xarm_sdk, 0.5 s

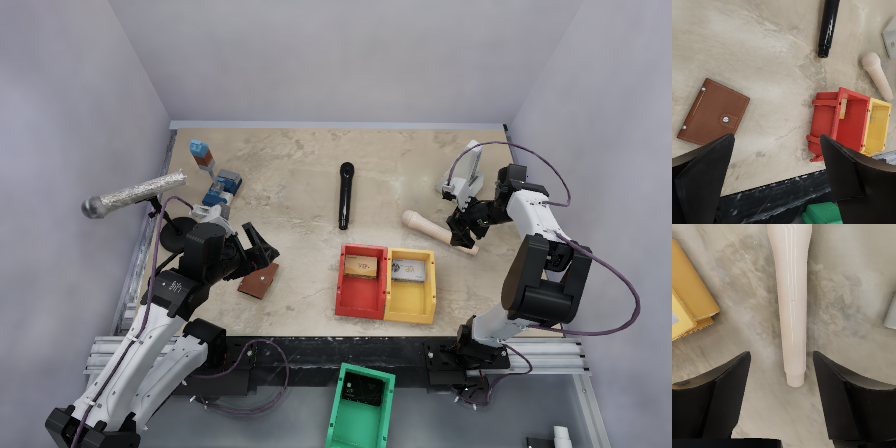R 301 -315 88, 26 48 -84, 85 -53 -5, 66. L 193 192 165, 69 -34 -64, 8 -85 53, 86. Camera -152 13 951, 48 0 -88, 0 -100 0
right.set_servo_cartesian([301.3, -315.2, 88.2, -176.8, -33.2, 56.2])
right.set_gripper_position(649)
left.set_servo_cartesian([193.2, 192.5, 164.7, 140.3, -34.1, 30.1])
left.set_gripper_position(850)

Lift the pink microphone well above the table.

right.set_servo_cartesian([311.8, -321.6, 87.6, -179.3, -32.8, 60.2])
